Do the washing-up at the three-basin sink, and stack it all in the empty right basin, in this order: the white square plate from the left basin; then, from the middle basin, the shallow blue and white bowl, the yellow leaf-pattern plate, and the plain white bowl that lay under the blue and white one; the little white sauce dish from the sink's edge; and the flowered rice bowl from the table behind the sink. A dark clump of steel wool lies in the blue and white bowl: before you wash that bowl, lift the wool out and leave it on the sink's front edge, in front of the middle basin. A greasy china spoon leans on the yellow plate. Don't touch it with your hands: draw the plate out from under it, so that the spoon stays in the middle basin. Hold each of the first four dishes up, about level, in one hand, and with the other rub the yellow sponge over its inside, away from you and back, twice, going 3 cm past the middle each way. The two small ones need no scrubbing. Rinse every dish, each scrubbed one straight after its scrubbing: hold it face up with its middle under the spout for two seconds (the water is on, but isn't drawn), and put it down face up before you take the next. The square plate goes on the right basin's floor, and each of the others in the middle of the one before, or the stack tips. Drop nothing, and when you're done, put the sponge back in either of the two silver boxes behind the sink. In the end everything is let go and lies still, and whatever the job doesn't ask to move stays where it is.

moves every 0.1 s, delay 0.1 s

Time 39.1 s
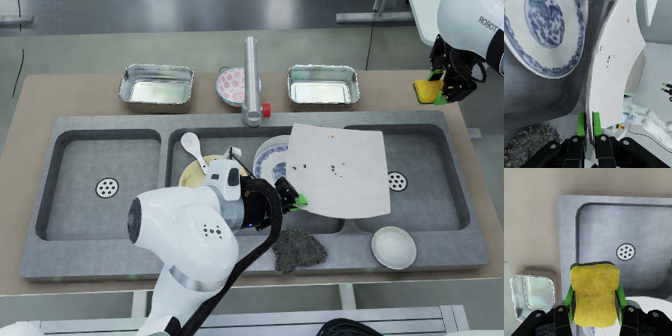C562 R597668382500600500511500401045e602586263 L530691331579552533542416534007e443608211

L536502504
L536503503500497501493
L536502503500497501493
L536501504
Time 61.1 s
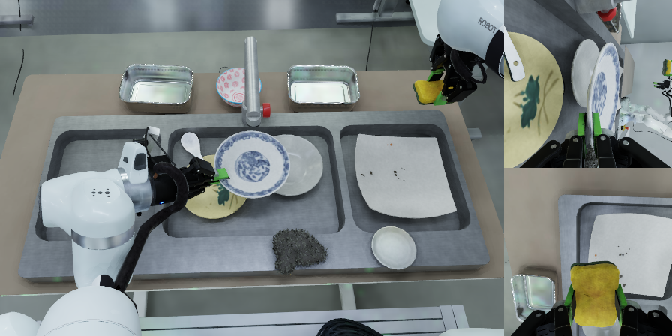C562 R597668382500600501511501401044e602586263 L488695348582542539539409516006e451611218

L519500491500501501493
L527500489499501502493
L532500487499501502493
L531500487499500502493
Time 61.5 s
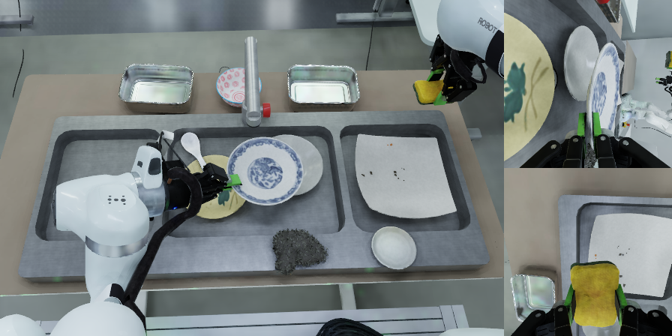C562 R597668382500600501511501401044e602586263 L496695344582543537540410516006e450612214

L531501487499500502493
L531501487499501502493
L532501487499501502493e497502493
L531501488499501502493
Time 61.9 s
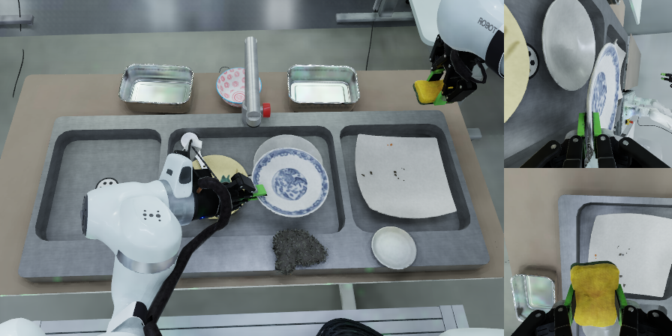C562 R597668382500600501511501401044e602586263 L509695338582546534543411516006e448615208

L533500490499501502493
L534501491
L533502498499500502493
L534501501499501502493
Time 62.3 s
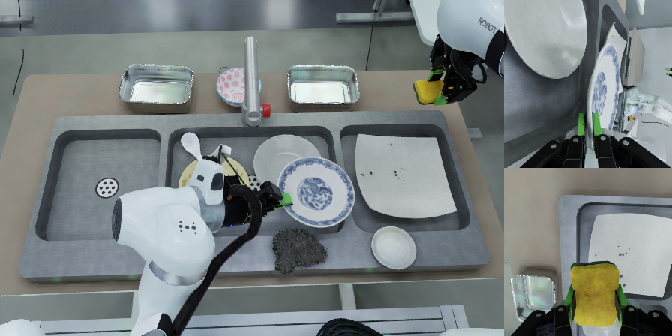C562 R597668382500600501511501401044e602586263 L523695333582548532546412516006e449616207

L535501504499501503493
L535501505499501502493
L535502504499501502493
L536502504498501502493
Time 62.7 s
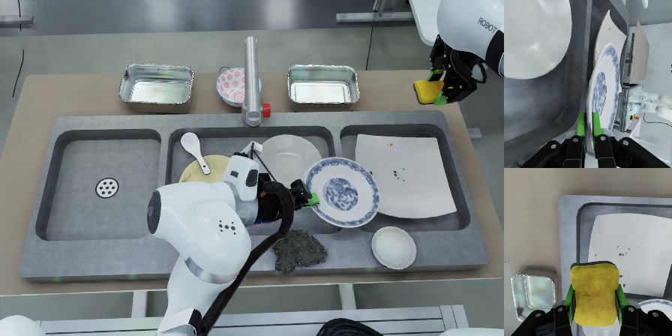C562 R597668382500600501511501401044e602586263 L537695334581551529548414516006e453618210

L534502507498501503493
L534502509
L532504514499501502493
L530505518499501502493
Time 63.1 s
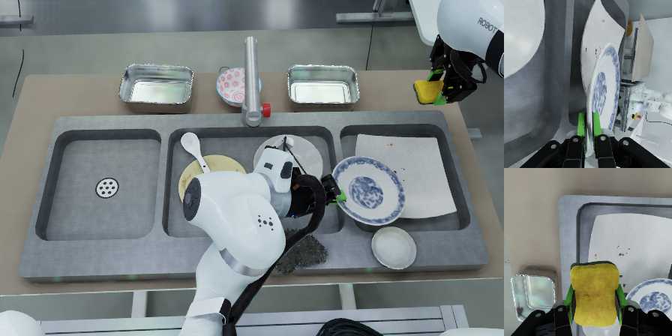C562 R597668382500600501511501401044e602586263 L551695336580554527551416517006e459622216

L529505522499501503493
L529504523499501502493
L529506522498501502493
L529506523498501502493
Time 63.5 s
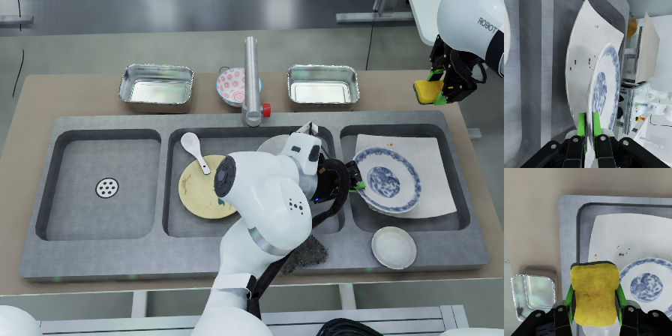C562 R597668382500600501511501401044e602586263 L562697344579556524554417516006e467628225

L529507522498501502493
L528508519499501502493
L518507511
L513510507
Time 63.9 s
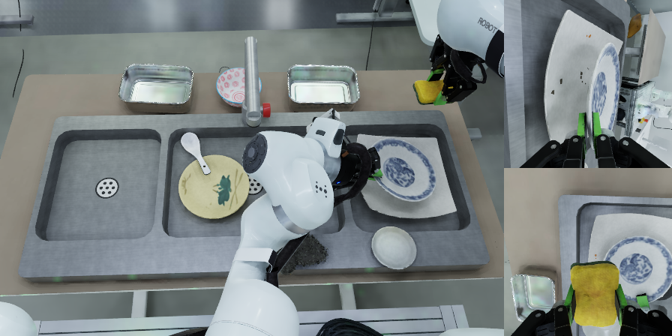C562 R597668382500600501511501401044e602586263 L572700352578559522557419517006e472635234

L512511504499500500493
L514512505
L509512506
L504510504499500500493
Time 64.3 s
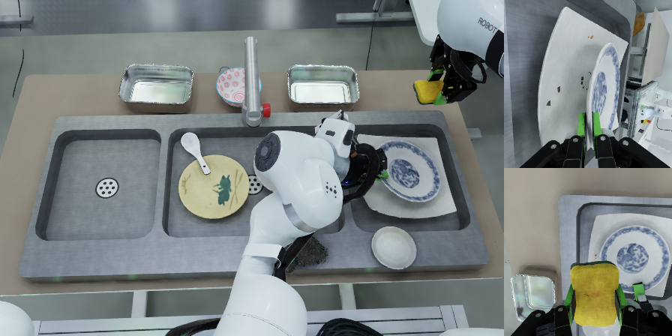C562 R597668382500600501511501401044e602586263 L577704354577560521558420517006e474640238

L503509501
L503507501
L502506502
L501505501
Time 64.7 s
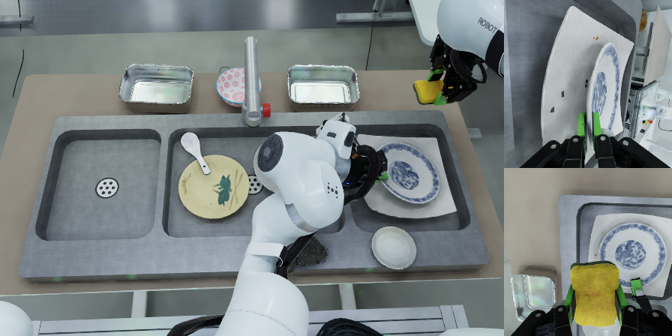C562 R597668382500600501511501401044e602586263 L578707354577560520558420517006e475641239

L501503501
L501503502500500503514
L500503502499500506509
L500504502497499509509
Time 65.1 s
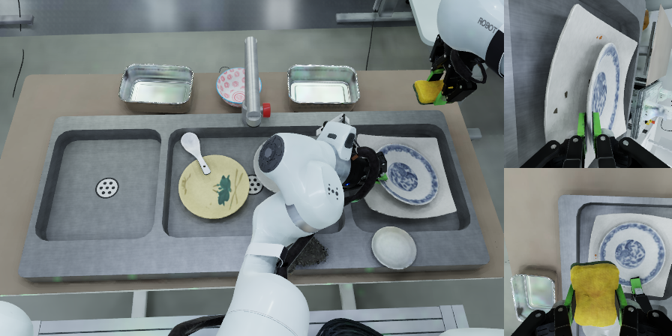C562 R597668382500600501511501401044e602586263 L578708354576562520560422517010e475642240

L500506501496499511500
L500507501497500511500
L501505501497500510500
L500504502498499505500
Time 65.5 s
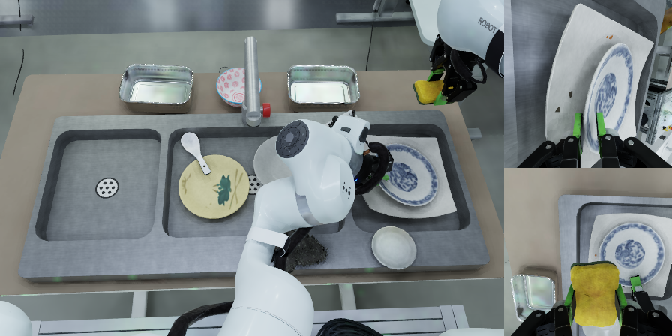C562 R597668382500600501511501401044e602586263 L577710354566573517571432520015e476643242

L500503502
L500503501
L500503500
hold
